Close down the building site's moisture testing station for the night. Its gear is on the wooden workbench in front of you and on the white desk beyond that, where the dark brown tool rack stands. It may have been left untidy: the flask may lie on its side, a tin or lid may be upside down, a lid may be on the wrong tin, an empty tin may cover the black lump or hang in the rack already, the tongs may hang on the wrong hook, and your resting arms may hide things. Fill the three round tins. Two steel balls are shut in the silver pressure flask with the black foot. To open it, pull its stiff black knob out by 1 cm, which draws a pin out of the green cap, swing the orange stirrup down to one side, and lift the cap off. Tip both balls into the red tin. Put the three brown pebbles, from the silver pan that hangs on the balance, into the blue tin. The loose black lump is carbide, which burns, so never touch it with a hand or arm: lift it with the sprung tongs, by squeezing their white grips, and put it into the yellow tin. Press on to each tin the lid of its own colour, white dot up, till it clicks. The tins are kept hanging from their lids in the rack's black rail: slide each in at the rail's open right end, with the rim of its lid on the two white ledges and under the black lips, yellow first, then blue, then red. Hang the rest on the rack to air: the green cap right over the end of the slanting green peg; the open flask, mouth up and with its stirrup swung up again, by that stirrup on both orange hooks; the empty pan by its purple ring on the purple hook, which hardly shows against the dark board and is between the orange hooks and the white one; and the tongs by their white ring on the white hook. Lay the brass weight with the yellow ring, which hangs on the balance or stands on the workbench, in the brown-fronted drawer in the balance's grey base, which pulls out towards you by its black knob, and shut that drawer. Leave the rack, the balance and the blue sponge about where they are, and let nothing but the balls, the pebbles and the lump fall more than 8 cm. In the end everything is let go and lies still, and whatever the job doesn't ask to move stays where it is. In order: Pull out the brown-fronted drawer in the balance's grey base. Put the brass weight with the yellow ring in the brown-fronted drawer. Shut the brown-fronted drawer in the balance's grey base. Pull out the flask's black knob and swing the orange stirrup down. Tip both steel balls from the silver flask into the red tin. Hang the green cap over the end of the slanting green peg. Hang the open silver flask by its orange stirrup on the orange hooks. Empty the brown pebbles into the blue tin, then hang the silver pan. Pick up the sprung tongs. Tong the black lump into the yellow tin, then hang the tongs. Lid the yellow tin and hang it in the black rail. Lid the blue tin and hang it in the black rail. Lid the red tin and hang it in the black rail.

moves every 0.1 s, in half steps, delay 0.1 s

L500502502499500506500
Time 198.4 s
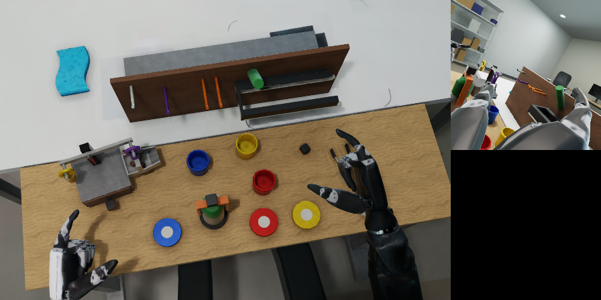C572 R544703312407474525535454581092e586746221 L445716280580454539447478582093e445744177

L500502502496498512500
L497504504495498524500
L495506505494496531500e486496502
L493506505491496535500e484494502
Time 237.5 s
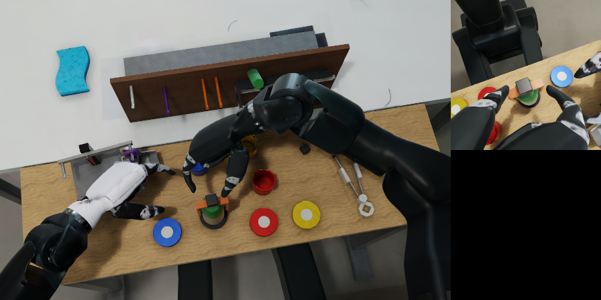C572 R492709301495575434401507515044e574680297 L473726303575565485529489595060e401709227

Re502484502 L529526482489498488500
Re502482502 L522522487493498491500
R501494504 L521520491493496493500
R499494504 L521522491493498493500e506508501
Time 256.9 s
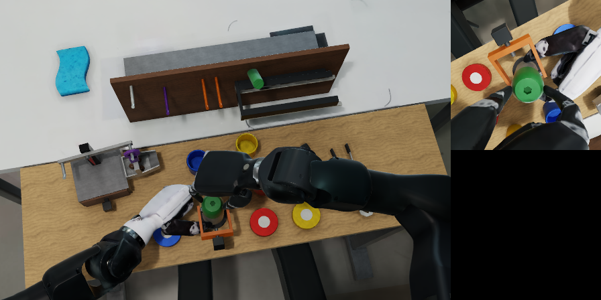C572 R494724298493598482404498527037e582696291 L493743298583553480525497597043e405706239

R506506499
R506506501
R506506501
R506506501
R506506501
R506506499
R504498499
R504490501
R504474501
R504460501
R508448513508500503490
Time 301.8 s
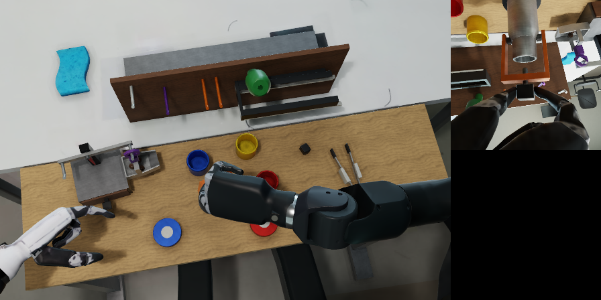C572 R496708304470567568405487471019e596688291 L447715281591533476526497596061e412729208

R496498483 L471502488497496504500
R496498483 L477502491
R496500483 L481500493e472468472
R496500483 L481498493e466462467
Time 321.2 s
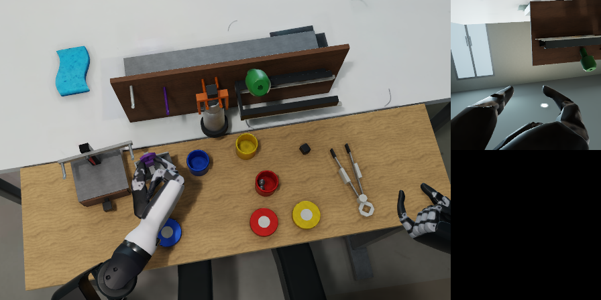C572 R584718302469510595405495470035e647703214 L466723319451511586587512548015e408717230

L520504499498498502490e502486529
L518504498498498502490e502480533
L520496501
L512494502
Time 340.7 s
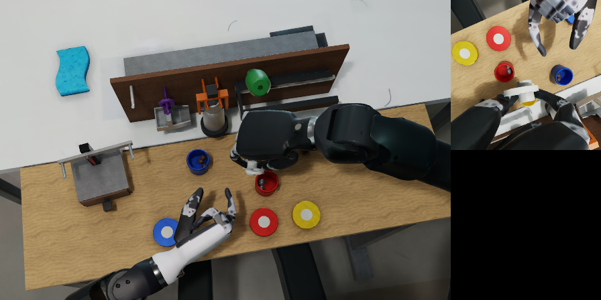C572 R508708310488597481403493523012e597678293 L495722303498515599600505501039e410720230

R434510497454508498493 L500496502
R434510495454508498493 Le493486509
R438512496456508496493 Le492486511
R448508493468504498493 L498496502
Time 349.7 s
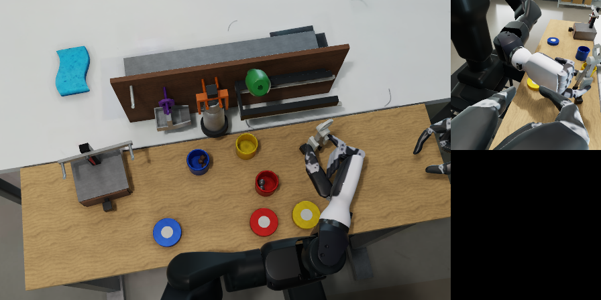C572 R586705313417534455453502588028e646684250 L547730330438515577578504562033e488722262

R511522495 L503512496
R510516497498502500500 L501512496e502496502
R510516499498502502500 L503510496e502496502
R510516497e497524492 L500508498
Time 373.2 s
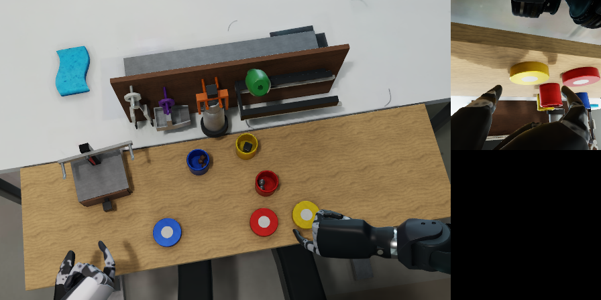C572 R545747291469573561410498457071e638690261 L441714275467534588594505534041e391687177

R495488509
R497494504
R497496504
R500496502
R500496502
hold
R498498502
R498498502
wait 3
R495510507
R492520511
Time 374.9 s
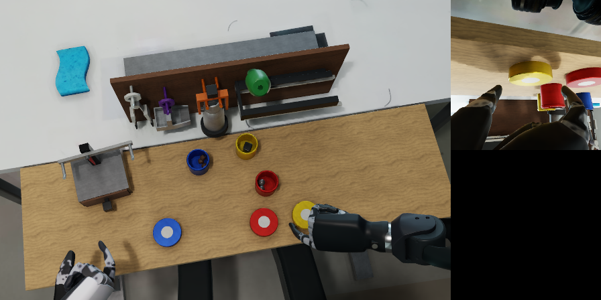C572 R544748295468570564410498457072e636692263 L441714275467534588594505534042e391687177

R496518501e490500511
R493512507
R490506513
R493510505
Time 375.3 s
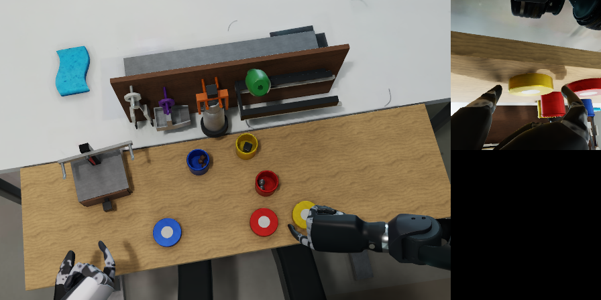C572 R544752296468571563410498457072e634692264 L441714275467534588594505534042e391687177

R494506499500498502460
R496502497500498500460
R498502498500500500460
R498502498498500500460
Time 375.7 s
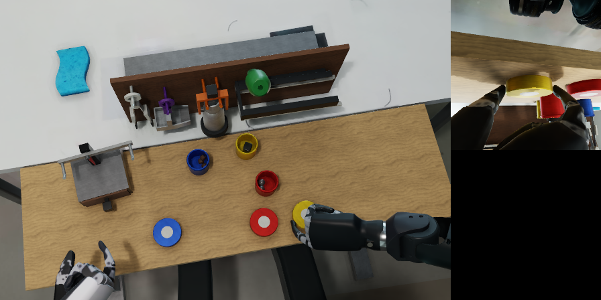C572 R543753296467571563410498456056e634693264 L441714275467534588594505534042e391687177

R498502498498500500460
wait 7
R500492498
R500482498
R495458509502498502490
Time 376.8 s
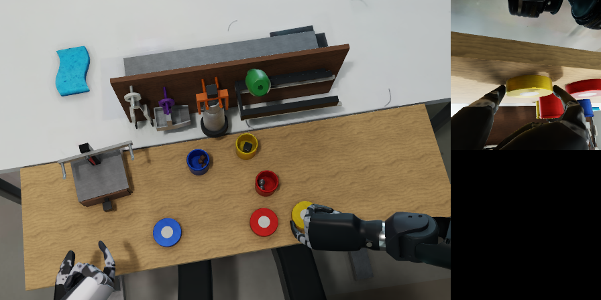C572 R542752296467571562410497456056e634693265 L441714275467534588594505534042e391687177

R489438523503496505490
R473424547509492507490
R459420561511488510490
R452438568513488512490
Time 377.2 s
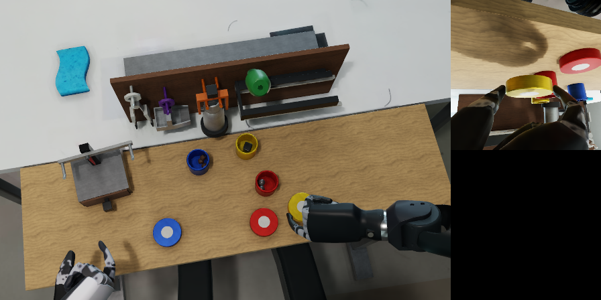C572 R539742300462570561412494452056e633688268 L441714275467534588594505534042e391687177

R450456568513488512490
R454474554509490511490e458486545
R450486556509490511490e449494546
R445486563510488514490
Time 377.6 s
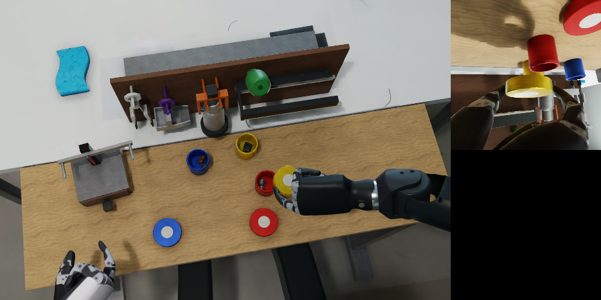C572 R531736311453563561417490446056e626686276 L441714275467534588594505534042e391687177

R443488567510488514490
R460496539507492509490
R463498531505494507490
R465500532505492509490
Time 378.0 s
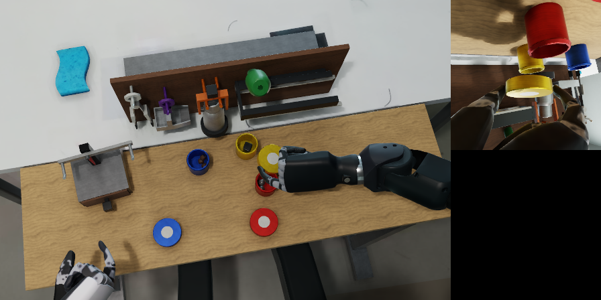C572 R523735321444557560421487440056e616689282 L441714275467534588594505534042e391687177

R465500538507492509490
R468498530507494507490
R473498523505496505490
R477496517503496505490
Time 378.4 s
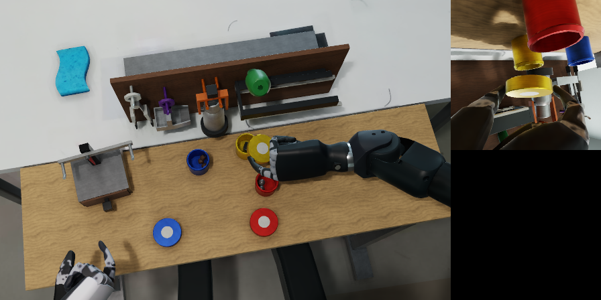C572 R519736327440553560424486437056e610691285 L441714275467534588594505534042e391687177

R484496514503496505490
R486496514503496505490
R486498514
R486498514504498503490
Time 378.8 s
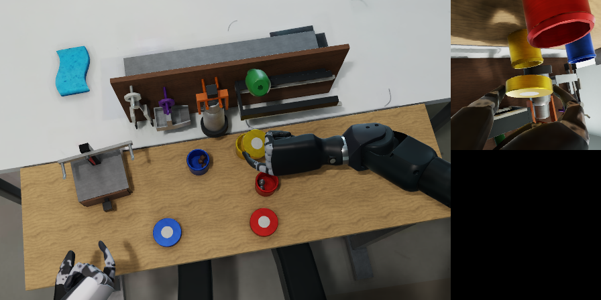C572 R517736330438552559426484435056e606692286 L441714275467534588594505534042e391687177

R484496512505496505490
R488496511
R493498505
R496496501
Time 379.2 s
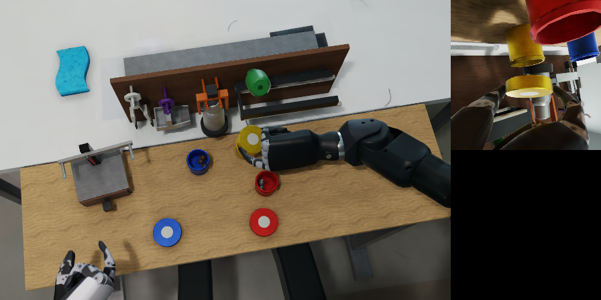C572 R515736332436550559427484434056e603693287 L441714275467534588594505534042e391687177

R498496502e499490504
R500496502
R499492504
R501492504
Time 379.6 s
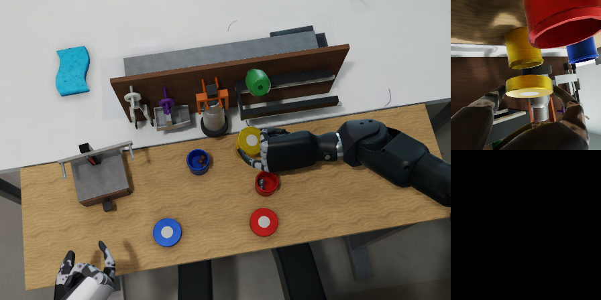C572 R515737331436550558427485433056e602692288 L441714275467534588594505534042e391687177

R502494502
R502496502
R502496502
R500496502
hold
R502496502
R502496502
R502504502
R502512502
R504524503
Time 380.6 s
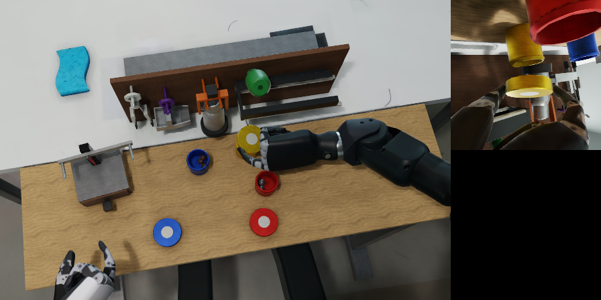C572 R515736332436549559427485433056e602692288 L441714275467534588594505534042e391687177

R502532500
R500534498
R499530496
R494520497
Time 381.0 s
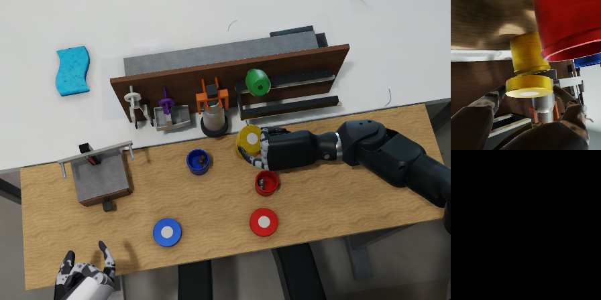C572 R515740333436548559427484433056e600695288 L441714275467534588594505534042e391687177

R490512501
R488508502500500498490
R485506504499500496490
R488504502495500489490
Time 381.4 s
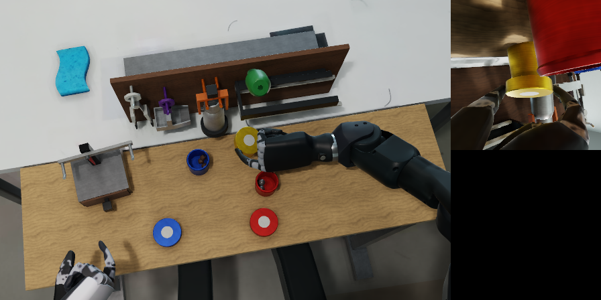C572 R513743333436549559427484434056e598696288 L441714275467534588594505534042e391687177

R492500503494500483490
R493494505494498481490
R493494505493498479490
R493496505493500479490
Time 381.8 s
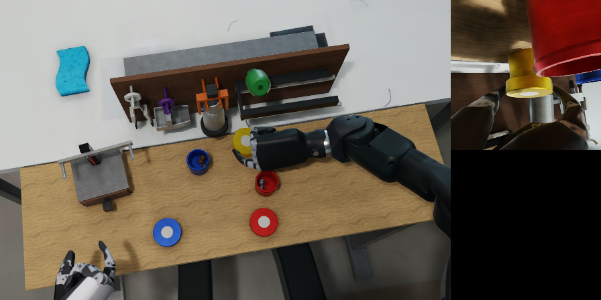C572 R512744333442560556425490434056e595692290 L441714275467534588594505534042e391687177

R492494503494500481490
R494502501498498488490e478466515
R496508501499498492490e478472513
R493504505501498494490
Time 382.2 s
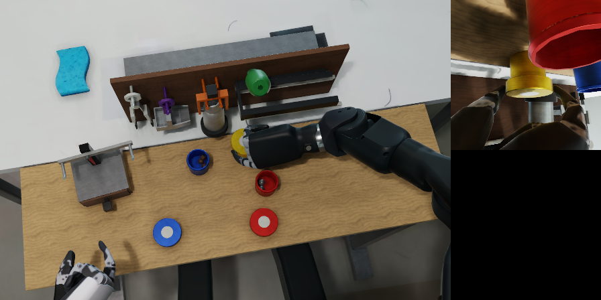C572 R512745333449568553425495434056e592686293 L441714275467534588594505534042e391687177

R494508503
R498512500499500496490
R500512498
R501512496e494492503
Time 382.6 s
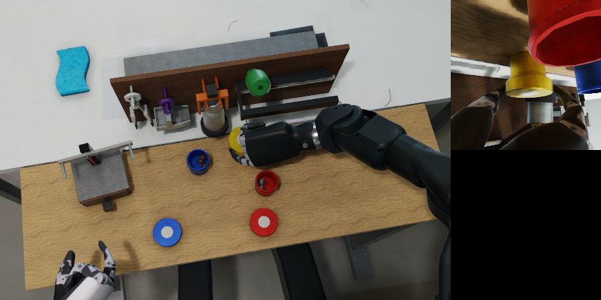C572 R511745334450569553425496434056e590685294 L441714275467534588594505534042e391687177

R503512496e494494503
R503510496
R503510496
R503510496
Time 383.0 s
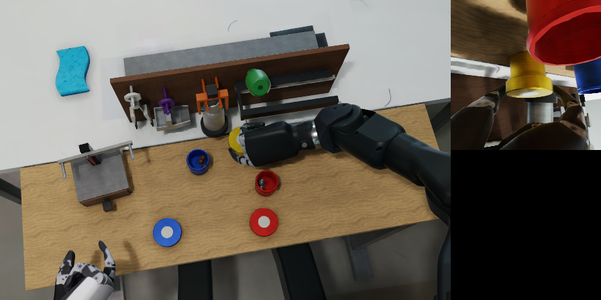C572 R510745334451569552425496434056e589684294 L441714275467534588594505534042e391687177

R503510494
R503510494
R503510496
R504510499
R504512499
R503510496
R503510496
R503510496
R503510496
R503504496
R504498499
R504482499
R505466497
R504452501e509448507
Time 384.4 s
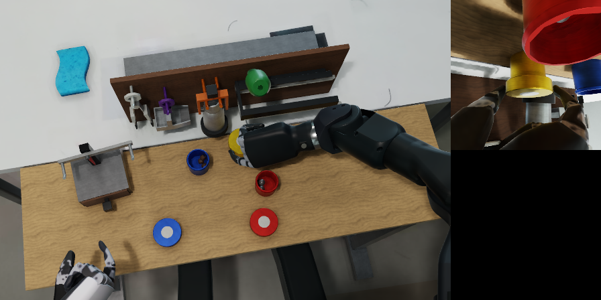C572 R510744333452571551425497434056e590681295 L441714275467534588594505534042e391687177

R505446509e509442509
R502446514508500501490
R498454514506500503490
R501476508
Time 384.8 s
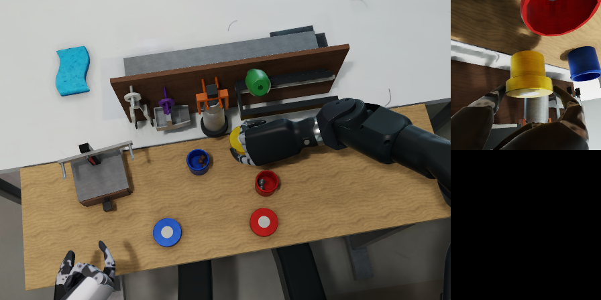C572 R511737333452571551425497434056e591675296 L441714275467534588594505534042e391687177

R503488506
R503494505
R501496504
R501496504
R502496502
R502496502
R502496502
R501496504
R501496504
R502496502
R502496502
R502496502
R515490496502504502490
R528486488502506502490
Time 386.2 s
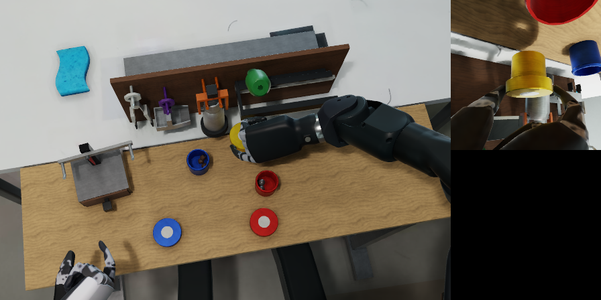C572 R511736332452571552425498434056e593672295 L441714275467534588594505534042e391687177

R549478478500510502490
R566474475500512500490e573458480
R570474477502512502490e570456477
R571468479504512501490
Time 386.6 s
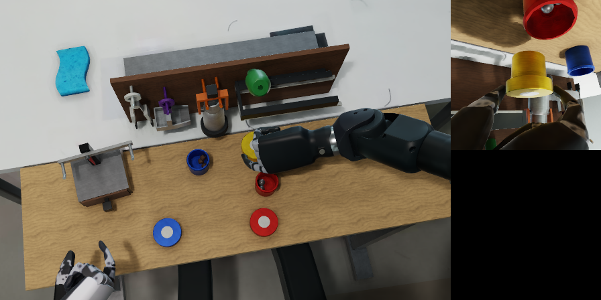C572 R519733327454572553422497437056e602669293 L441714275467534588594505534042e391687177

R569460479504512503490
R574462474504512503490
R554476489502510500490
R554478487502510500490
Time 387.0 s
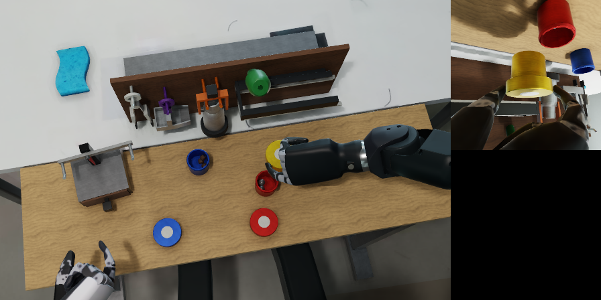C572 R530728321457571556419497442056e614663288 L441714275467534588594505534042e391687177

R560476478502512500490
R569470469502512502490
R550480487502510502490
R556478491502512500490
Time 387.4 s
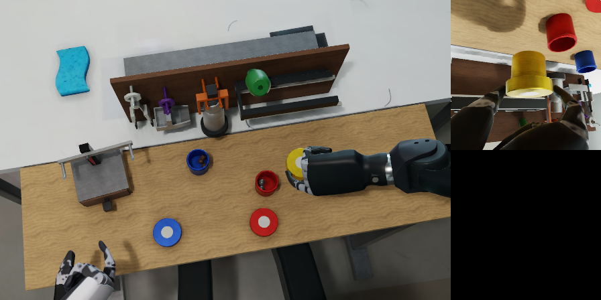C572 R539725315460571558416497446056e623658282 L441714275467534588594505534042e391687177

R564474487502516500490
R569472485502516500490
R572466508502522500490
R573462526502526500490
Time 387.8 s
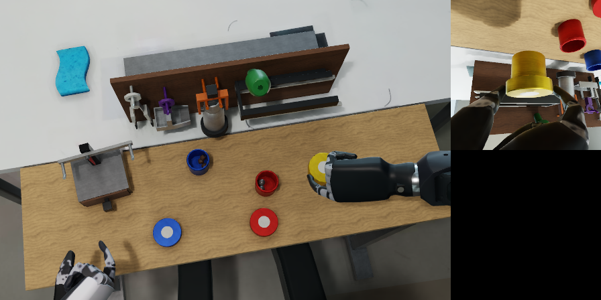C572 R549721313466572561412497453056e631655274 L441714275467534588594505534042e391687177

R568460531504524501490
R566460535504524501490
R565460541504526501490
R565458545504526501490
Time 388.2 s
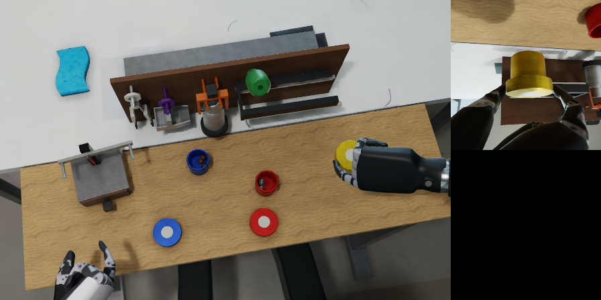C572 R560715317475572565406496467056e637650267 L441714275467534588594505534042e391687177

R542470532504516501490
R542470532504516499490
R551466537502522500490
R561458545504526501490
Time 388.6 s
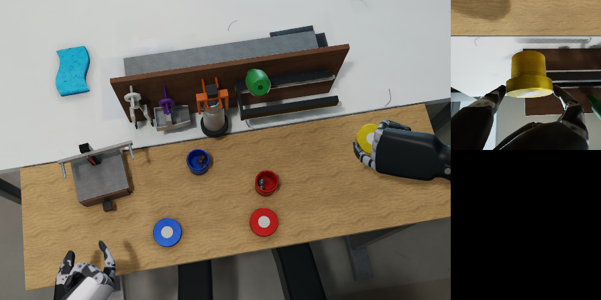C572 R568711324484572567402497480056e639648263 L441714275467534588594505534042e391687177

R551470557504528499490
R539486568504530499490
R509508568504524501490
R481528564502516500490
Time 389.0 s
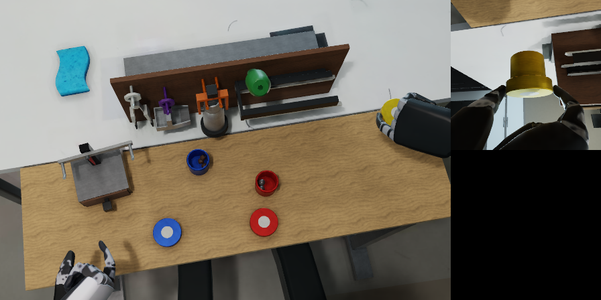C572 R578707335498571570400498500056e639647263 L441714275467534588594505534042e391687177

R468540554500510500490
R465548550500510500490
R465546548500512502490
R466542544500510502490
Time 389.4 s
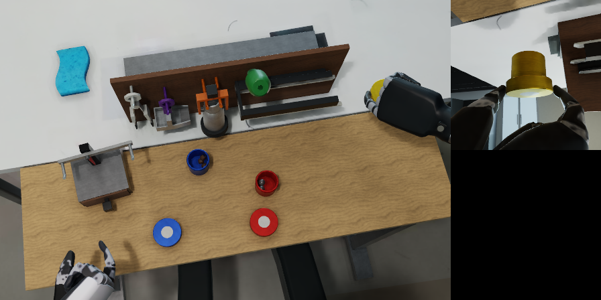C572 R574713347506570571401498510056e633651272 L441714275467534588594505534042e391687177

R471532532
R472526525500504500490e479532523
R477518521500506502490e483528518
R482524512
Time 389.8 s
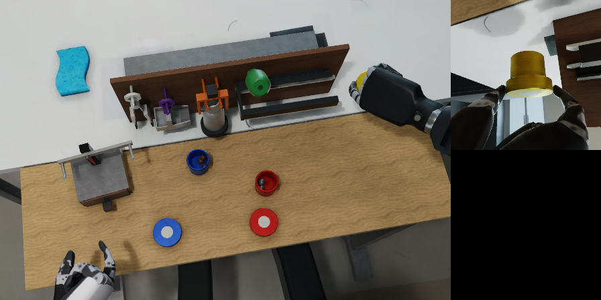C572 R569718353509570571401497515056e628657278 L441714275467534588594505534043e391687177

R486522510498504500490
R488514511
R488510511
R493504509
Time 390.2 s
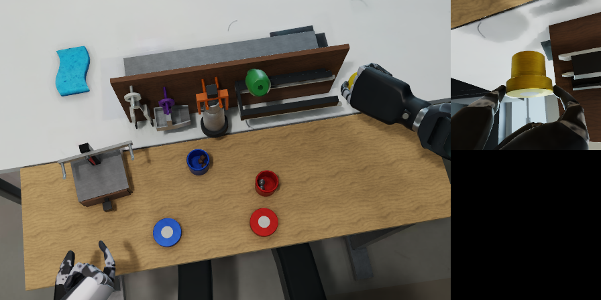C572 R567722355510571569401498516056e625659280 L441714275467534588594505534043e391687177

R491502507
R487502504502504500490
R488502502
R490500501
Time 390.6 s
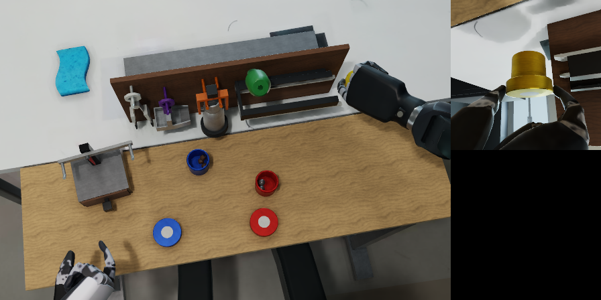C572 R565722356512571570402499518056e624660281 L441714275467534588594505534043e391687177

R494498501
R500496502
R502496502
hold
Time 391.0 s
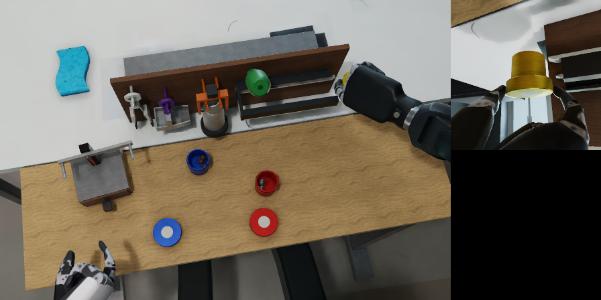C572 R565722356511571570402498518056e623660282 L441714275467534588594505534043e391687177

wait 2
R496498501
R492500501
R482502498
R475504495
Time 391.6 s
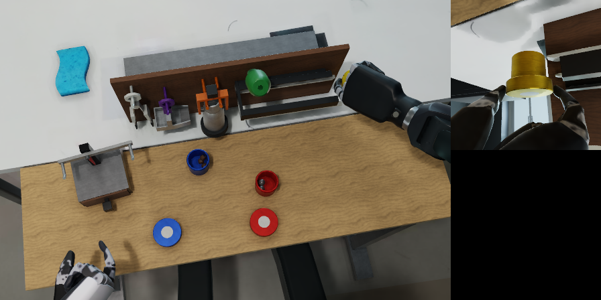C572 R564722356512570570402498519056e623661282 L441714275467534588594505534043e391687177

R473504494
R472506496
R476506497
R476506497
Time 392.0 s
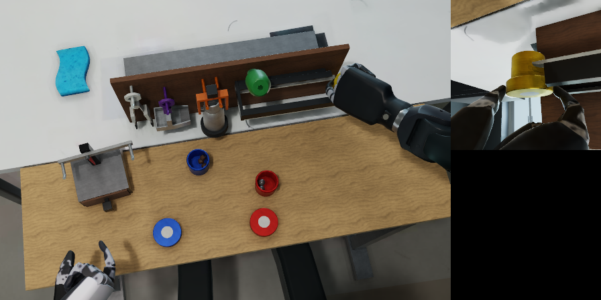C572 R559723356512570570402498519056e621662283 L441714275467534588594505534043e391687177

R478506495e495518503
R480504495e498518502
R485508494
R484504496
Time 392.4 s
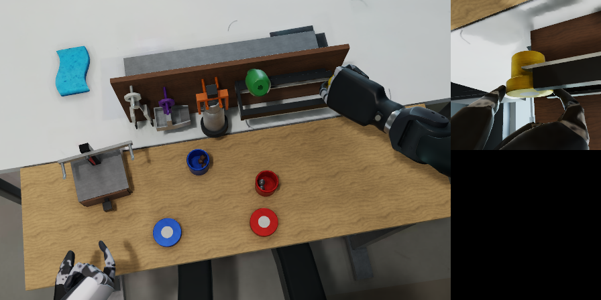C572 R557724355513571569402498520056e620664284 L441714275467534588594505534043e391687177

R482502496
R484500496
R488500498
R490498499
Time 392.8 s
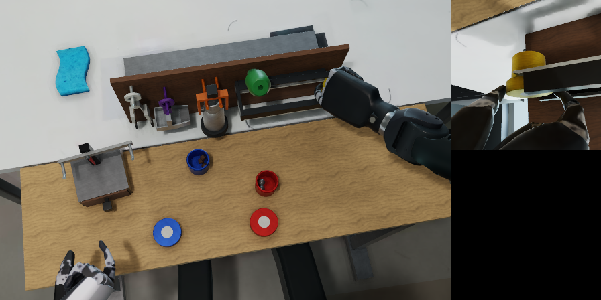C572 R555725355512571569402498520056e619665285 L441714275467534588594505534043e391687177

R492498499
R494498499e502510498
R494498499e502510498
hold
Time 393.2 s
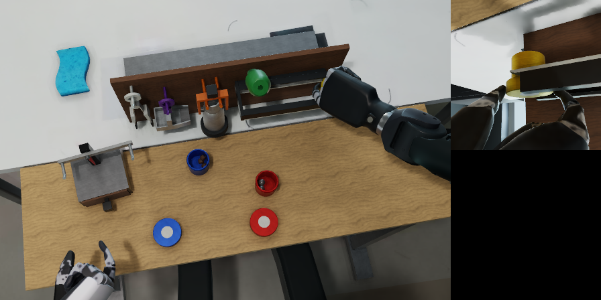C572 R554724355512571569402498520056e619665285 L441714275467534588594505534043e391687177

hold
hold
hold
hold
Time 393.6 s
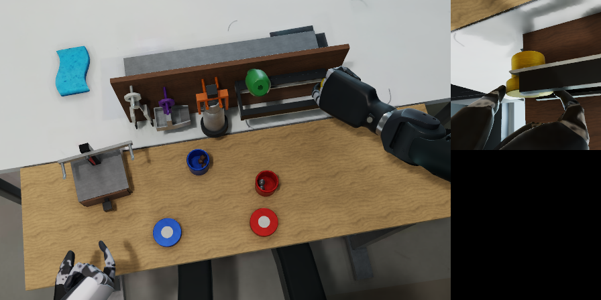C572 R554724355512571569402498519056e619666285 L441714275467534588594505534043e391687177

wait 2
R498500500
R496500499
R496500499500498500522
R496500499500498500522
R500500500500500500514
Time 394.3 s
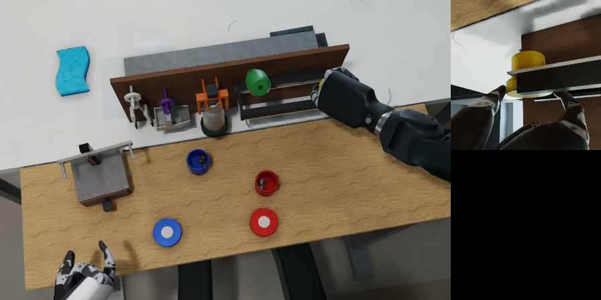C572 R553724354512571570402498519061e619666285 L441714275467534588594505534043e391687177

hold
hold
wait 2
R502502500500496502500
R502502502497492504500
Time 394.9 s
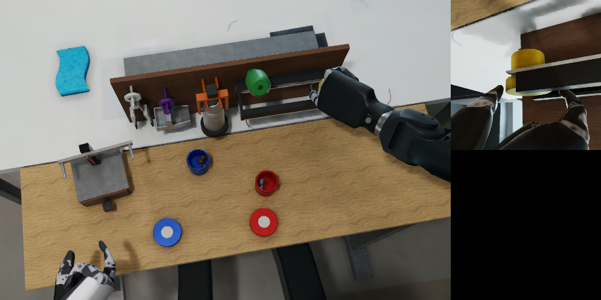C572 R553724354510571570402497518067e619666285 L441714275467534588594505534043e391687177

R503502505493486507500
R507500507490480511500
R511496510490478513513
R514496514490478513513
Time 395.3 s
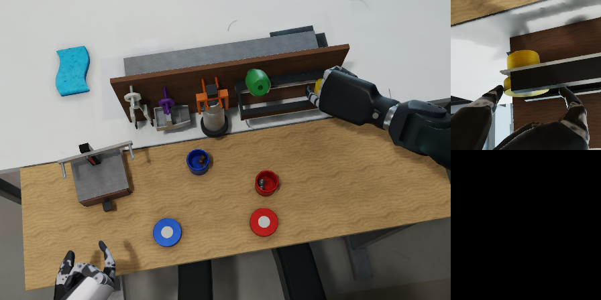C572 R551724354493574566400490501074e619666285 L441714275467534588594505534043e391687177

R512496514490478513507
R508500513490478513500
R499502510490478511500
R493504509491480509500e452500526
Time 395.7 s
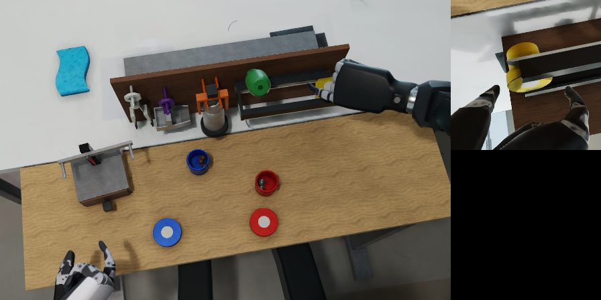C572 R553722355477577560403480487078e616667286 L441714275467534588594505534043e391687177

R477504505495486505500e456492524
R461488507499494506500
R447480501501496506500
R454492496
